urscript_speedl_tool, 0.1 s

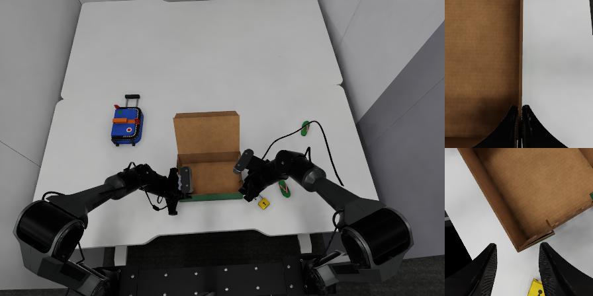R 67 821 272, -44 90 2, 48 22 85, 34. L -117 874 255, 49 87 2, 5 0 -100, 3. Camera 939, 0 90 44, 100 1 0

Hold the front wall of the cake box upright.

speedl(in_tool([0.009, -0.016, 0.007, 0.02, 0.08, -0.67]), a=5) # right
rq_move(169) # right
speedl(in_tool([-0.003, 0.001, -0.002, 0.00, 0.00, 0.00]), a=5) # left
rq_move(255) # left
